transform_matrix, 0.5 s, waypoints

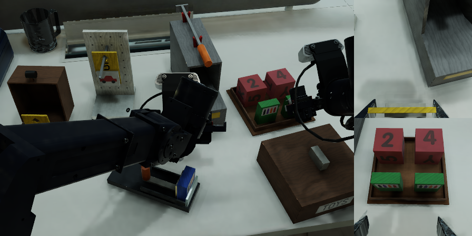R 417 -261 121, 69 12 -71, 17 -99 -1, 59. L 436 -16 73, 75 -12 -65, -16 -99 1, 50. Camera -37 54 602, 67 -10 -73, -14 -99 0
right matrix: 0.701 0.166 0.693 0.417 0.113 -0.986 0.121 -0.261 0.704 -0.006 -0.710 0.121; gripper: 0.059
left matrix: 0.641 -0.156 0.752 0.436 -0.096 -0.988 -0.123 -0.016 0.762 0.006 -0.648 0.073; gripper: 0.050

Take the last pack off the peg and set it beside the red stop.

right matrix: 0.701 0.165 0.694 0.417 0.113 -0.986 0.121 -0.261 0.704 -0.006 -0.710 0.120; gripper: 0.060
left matrix: 0.640 -0.155 0.752 0.434 -0.096 -0.988 -0.122 -0.016 0.762 0.006 -0.647 0.091; gripper: 0.064
